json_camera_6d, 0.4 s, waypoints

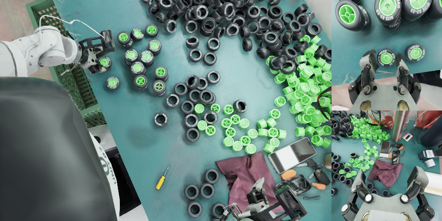R 299 235 763, 69 -32 65, 55 81 -18, 120. L -226 -178 1054, 48 4 88, 26 95 -19, 51. Camera 1029, 0 -20 -98
{"right": {"position": [0.299, 0.235, 0.763], "rotation": [0.474, -0.482, -0.737, 0.552, 0.815, -0.177], "gripper": 0.120}, "left": {"position": [-0.226, -0.178, 1.054], "rotation": [0.837, -0.320, -0.445, 0.262, 0.947, -0.188], "gripper": 0.051}}

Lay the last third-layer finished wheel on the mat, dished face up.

{"right": {"position": [0.299, 0.235, 0.763], "rotation": [0.474, -0.482, -0.737, 0.552, 0.815, -0.177], "gripper": 0.120}, "left": {"position": [-0.228, -0.175, 1.064], "rotation": [0.836, -0.320, -0.446, 0.261, 0.947, -0.189], "gripper": 0.016}}
